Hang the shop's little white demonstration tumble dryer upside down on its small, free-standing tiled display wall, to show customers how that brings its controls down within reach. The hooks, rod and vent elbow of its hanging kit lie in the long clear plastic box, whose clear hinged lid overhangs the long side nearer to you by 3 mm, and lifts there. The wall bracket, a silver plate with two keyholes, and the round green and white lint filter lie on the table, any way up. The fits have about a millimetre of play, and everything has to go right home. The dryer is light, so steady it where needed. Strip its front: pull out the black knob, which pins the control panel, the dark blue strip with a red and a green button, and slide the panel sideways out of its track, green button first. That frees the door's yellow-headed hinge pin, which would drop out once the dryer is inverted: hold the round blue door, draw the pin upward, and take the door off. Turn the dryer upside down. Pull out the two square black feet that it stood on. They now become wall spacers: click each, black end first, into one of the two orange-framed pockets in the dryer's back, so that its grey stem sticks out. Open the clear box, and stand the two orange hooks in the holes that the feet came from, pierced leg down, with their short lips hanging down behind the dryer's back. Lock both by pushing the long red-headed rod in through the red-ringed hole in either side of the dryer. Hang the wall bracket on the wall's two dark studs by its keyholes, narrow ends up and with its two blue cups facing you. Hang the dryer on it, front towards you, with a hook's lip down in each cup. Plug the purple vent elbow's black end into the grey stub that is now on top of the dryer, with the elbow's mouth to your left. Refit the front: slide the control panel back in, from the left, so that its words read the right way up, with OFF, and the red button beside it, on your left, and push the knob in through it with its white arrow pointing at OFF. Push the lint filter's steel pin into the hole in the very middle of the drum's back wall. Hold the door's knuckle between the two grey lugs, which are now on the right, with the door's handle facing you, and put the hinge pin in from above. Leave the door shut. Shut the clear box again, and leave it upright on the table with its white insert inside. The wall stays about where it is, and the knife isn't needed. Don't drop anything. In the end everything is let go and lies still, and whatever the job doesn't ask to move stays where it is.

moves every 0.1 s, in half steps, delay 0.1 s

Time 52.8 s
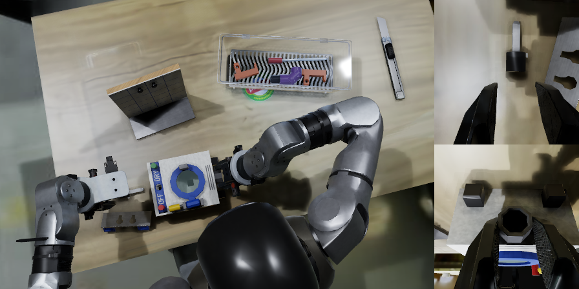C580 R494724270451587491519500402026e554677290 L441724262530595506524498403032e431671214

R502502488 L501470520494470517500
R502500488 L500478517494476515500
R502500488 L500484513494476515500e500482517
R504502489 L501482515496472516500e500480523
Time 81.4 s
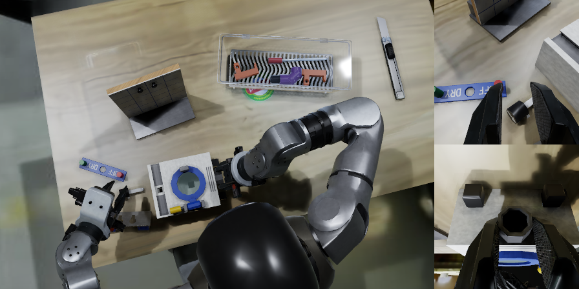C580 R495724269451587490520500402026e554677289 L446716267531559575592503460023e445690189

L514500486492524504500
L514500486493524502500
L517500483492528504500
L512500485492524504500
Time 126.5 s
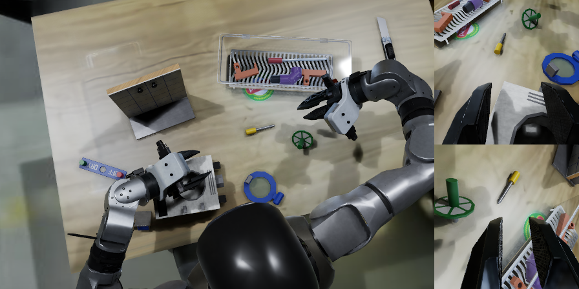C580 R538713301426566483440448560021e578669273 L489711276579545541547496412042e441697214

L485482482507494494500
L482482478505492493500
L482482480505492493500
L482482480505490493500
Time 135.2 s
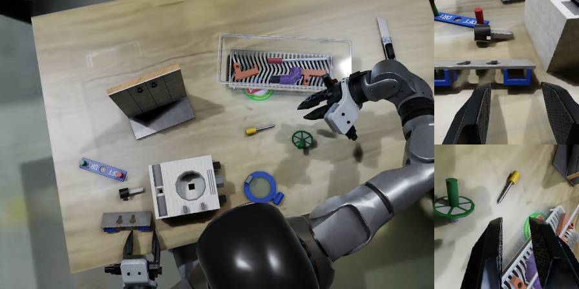C580 R538713301426566483440448560021e578669273 L456730243498538592600500502042e489693174

L500506511
L500508511
L500508511
L500508513
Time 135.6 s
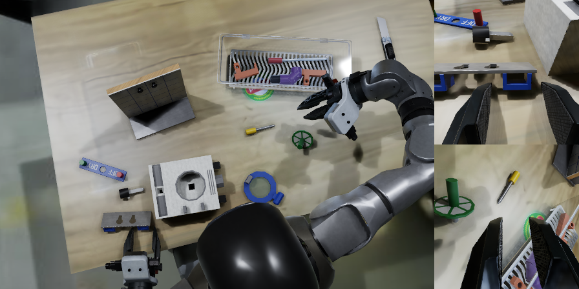C580 R538713301426566483440448560021e578669273 L456731245498538593600501502042e489695175

L500508513
L500506513
L501506509
L502504505
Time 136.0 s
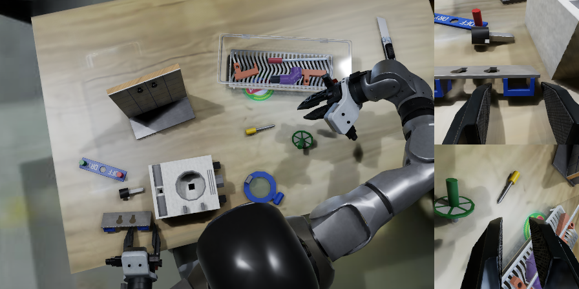C580 R538713301426566483440448560021e578669273 L455731247498538592600500502042e488696176

L500502504
hold
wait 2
L501502503501500498460
L502502501501500498460
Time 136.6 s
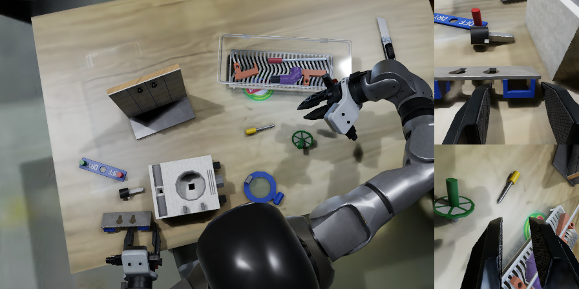C580 R538713301426566483440448560021e578669273 L455732247498538592600500502035e488696176

L502500501501500498473
L502500501500500500478
L502500501500500500478
L502500501500500500478
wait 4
R494496500500502504515 L499488502501502498490
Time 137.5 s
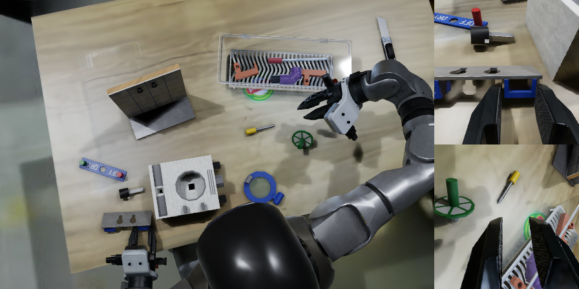C580 R538713301426566483440448560021e578669273 L455732247497538592600500503024e488696176

R489494500501504509515 L499478504501502496490
R485494501500506513509 L495468507504502495490
R483494500500506513500 L493460508506502496490
R483494500498504512500 L493458508504502495490
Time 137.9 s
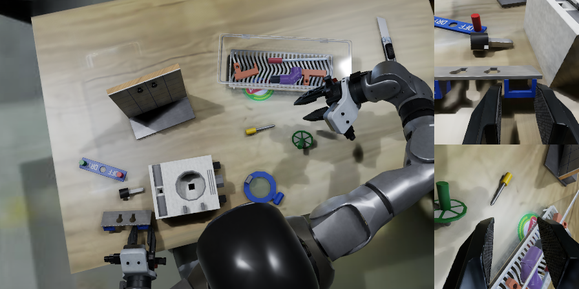C580 R536712302422562486445444562035e578669273 L455729248499538592600498502024e488696176

R484496498498504510500 L493460506
R481494499497506514500 L488464515505504491490
R477490500498508516500 L486470520509506486490
R477490500498508516500 L484474526511508483490
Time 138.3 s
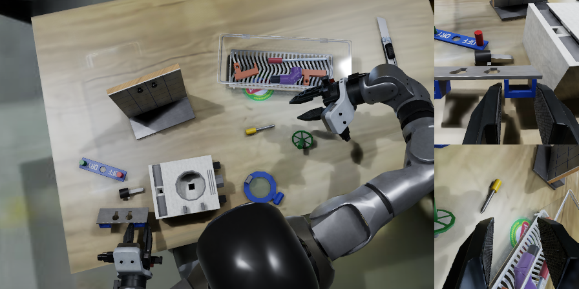C580 R533710302418556489451441564036e579670272 L454724250503537593600495499024e485695175

R475492499498508516500 L485474524511508483490
R481494499500506513500 L485482516507506486490
R480494497500506513500 L485482516506506485490
R478492496499506515500 L487480519508508484490
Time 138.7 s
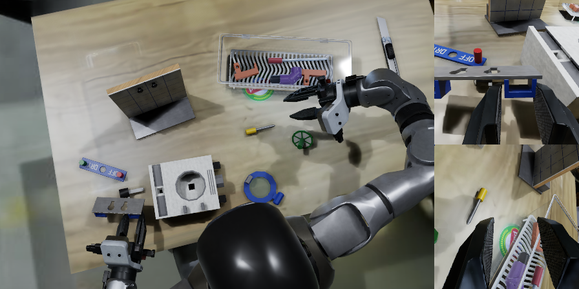C580 R530708303413548493460437566036e579670271 L453720254511532594599486494024e478698177

R474490497498508516500 L485474524510510480490
R474488497500508517500 L486476520510508480490
R472488496499508519500 L488474521508510479490
R470486495499508519500e507514488 L490472522510510480490
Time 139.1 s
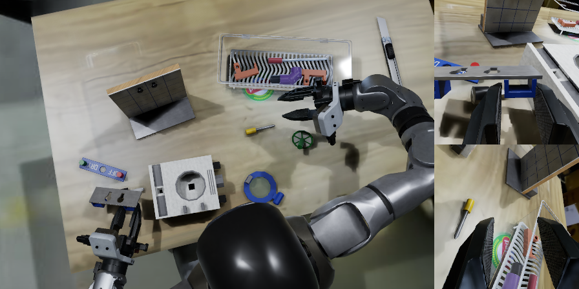C580 R526706303408539498470433568036e580670270 L451717258520526594596476487024e472700179

R470486495499510521500 L491470524510512478490
R474486497500508517500 L491474518509508482490
R474484497504508517500 L493472519509510482490
R472484494504508518500 L495470519510510480490
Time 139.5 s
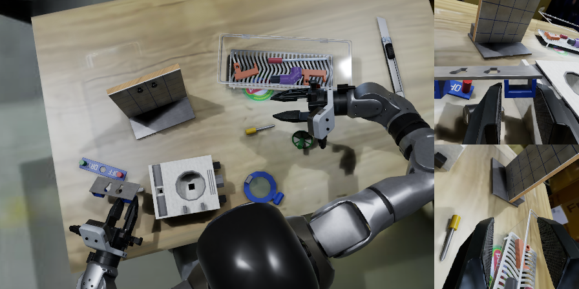C580 R521704302404529503482431570036e581672268 L451714261529520594591465479024e466701183

R469484491503510520500 L495466524510512478490
R474486495503508516500 L496472518509510482490
R475486493503508516500 L498470516508512484490
R473484492504508518500 L500468517509514482490
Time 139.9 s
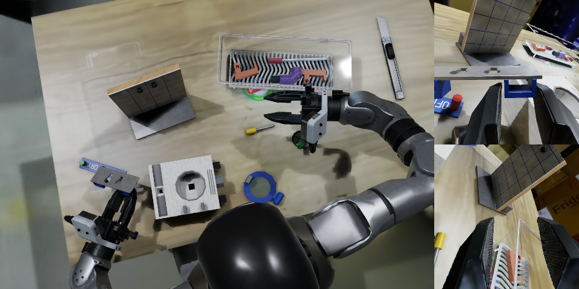C580 R517701302402519510493428569036e582673267 L451710265537513592585457472024e462703186

R472484489503510520500 L503462520510516478490
R476488491503506516500 L503470516507512481490
R478488492505508515500 L505470515506512483490
R478486492506508517500 L507466515509514482490
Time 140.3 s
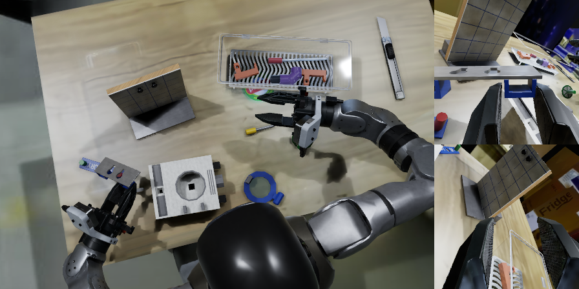C580 R513699301402508516505427568036e582676265 L453706268546506589578449464024e458703190

R474482488506510517500 L508462518510516480490
R478486490505508515500 L505466515509514482490
R480488490507506515500 L508466514508514484490
R480488490509508516500 L510464514508514484490
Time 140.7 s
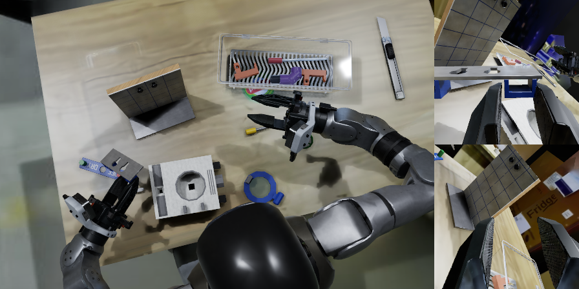C580 R510696301403499522516426565036e582679263 L455702270553498585569442456024e455703194

R479486488509508516500 L511460517509516482490
R479486488507506515500 L510464514508514484490
R481488489509506516500 L510464514508516484490
R481488489509506516500 L512462513508516484490
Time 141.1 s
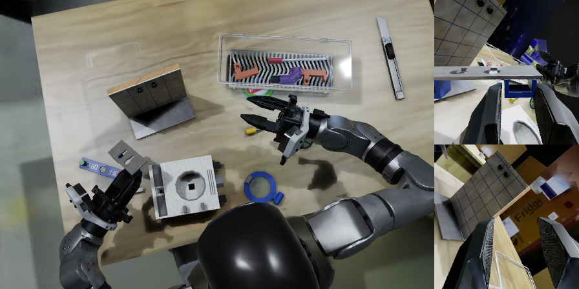C580 R507694300405488527527425560036e581684261 L457698273560491580559437449024e452704198

R480486486511506515500 L512460513509516482490
R481486489511506515500 L513462511509516482490
R483486487511506515500e484536481 L513460511509516482490
R483486487511506515500 L515460512507516481490
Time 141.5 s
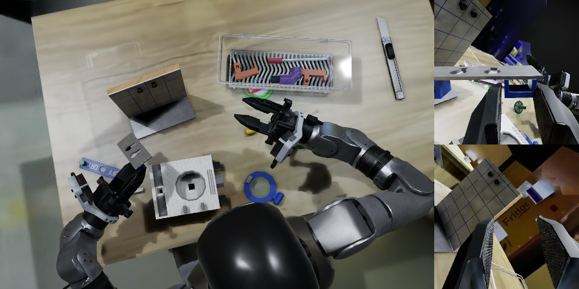C580 R504693299408478531536424554036e579689259 L460694275566484574548433443024e450704203

R483486487511506517500 L517458513507516481490
R483488487511506515500 L517458513509516482490
R483488487511506515500 L516460515508516484490
R483492487511506515500 L515460512508516484490
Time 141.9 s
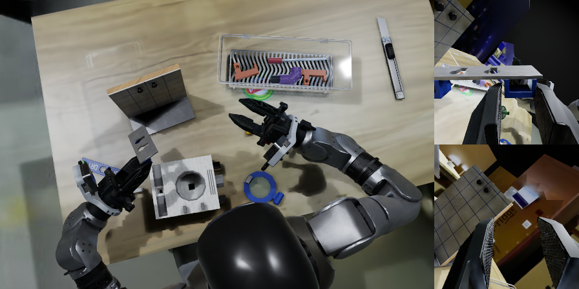C580 R502690299412467534546425548036e576695256 L464690277571476567535431437024e449704207

R483492487511504515500 L515460512507516481490
R483492487511504515500 L517458511507516481490e502504539
R488492487507502509500 L510466508507512488490
R489492485507502509500 L510466508507510488490
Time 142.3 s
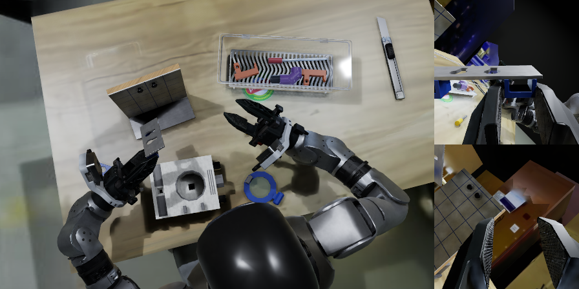C580 R500689299417458536554426540036e572699255 L468686279574468559522429434024e449705212

R488492487510502512500 L507466509507510488490
R484490485511502517500 L513458511508514484490
R484492485511502515500 L517458511508516484490
R487494484508500512500 L512466507507512488490
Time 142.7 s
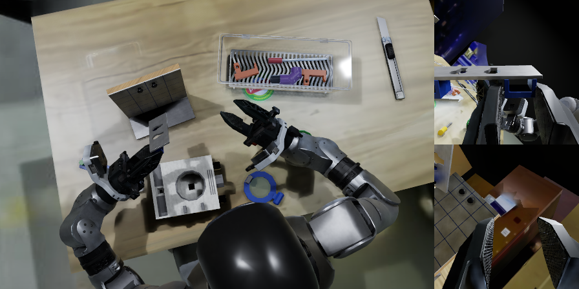C580 R499688299421451537561428534036e569702255 L470682280575462554513428432024e450705217

R487492484509500510500 L512466507507512488490
R487492484510500512500 L512462507507512486490
R487490484511502515500 L518456509507514481490
R485492484511502515500 L518458509507516481490
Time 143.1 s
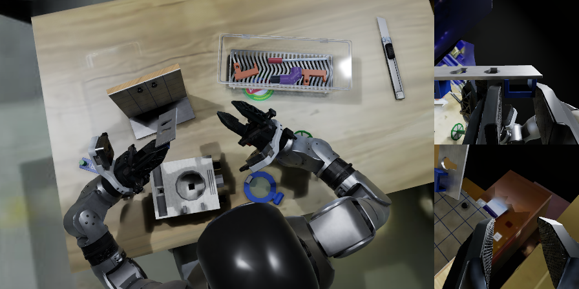C580 R498687298425444536566430529036e566705255 L474679282576456548503428431024e451705221

R487494484510500512500 L512464507507512486490
R487492484510498512500 L511466506507512488490
R489494485508498512500 L511466506507510488490
R487492484508500512500 L512462507507512486490
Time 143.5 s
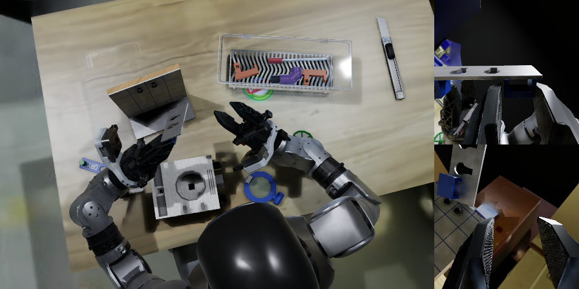C580 R496686298430437534571434523036e562706255 L477676283575450543492429430024e452706224

R487494484509500510500 L511464506507510488490
R487492484509498510500 L509466504507510488490
R489494485507498509500 L509468504507510488490
R489494485505496508500 L507470503508508490490
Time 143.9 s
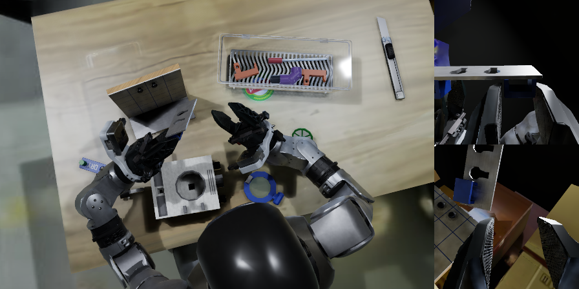C580 R496686298434432533575436518036e559708256 L479673284574445539484430430024e454706227

R489494485505496508500 L506472502507508492490
R489494485505496508500 L506472502507508492490
R489494485505498508500 L506472502507508492490
R490494486506498507500 L506472502507506492490
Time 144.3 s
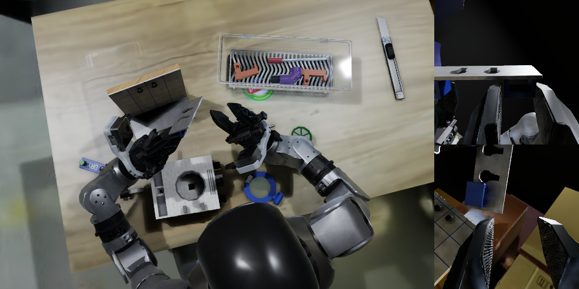C580 R495686298437429531577438516036e557708257 L480671285573442536479431431024e455706229

R490492486506498507500 L504472501505506491490
R490494486506496507500 L506470502505506491490
R489492485505496508500 L504472501507508492490
R489494485505496508500 L504472501508506490490
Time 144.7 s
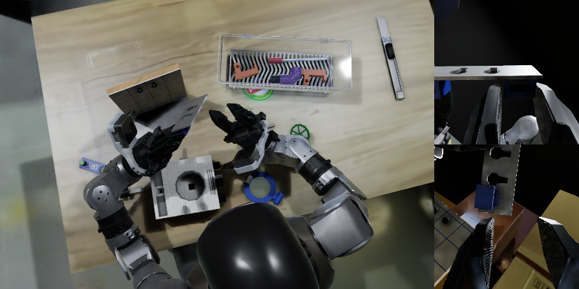C580 R495685298439426530579440513036e556708258 L482670285572439534475432431024e456706231

R489494483505496508500 L504472501507506492490
R489494485506496507500 L506472502507506492490
R489494485504496506500 L506472502507506492490
R489494485504496508500 L506472502507508492490
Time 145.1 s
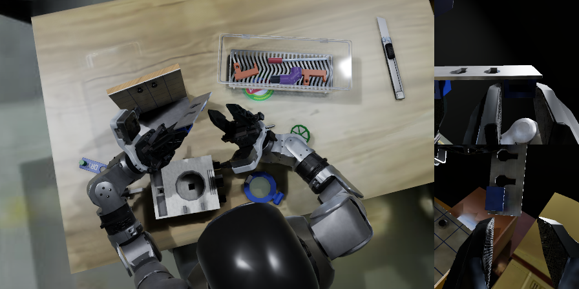C580 R494685298442424528581442511036e555709258 L483668286571437532471433432024e457705232

R490494486504496506500 L502474501507506494490
R490494486502496505500 L500478500507504494490
R490494486 L499480497508502496490
R492494486 L499480497508502496490
